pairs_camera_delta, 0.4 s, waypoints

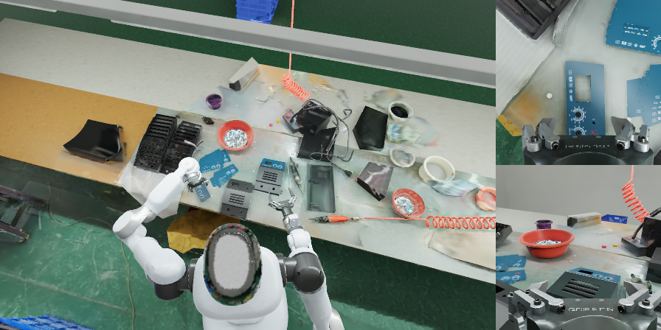R 161 131 1347, -21 -70 68, 97 -21 8, 102. L -274 134 1469, -1 39 92, 90 -40 18, 77. Camera 1408, -1 -47 -88

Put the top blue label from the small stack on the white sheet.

L: position x=-2 y=+1 z=+11 rotation rx=-4.6 ry=-0.1 rz=-2.1 grip=-1
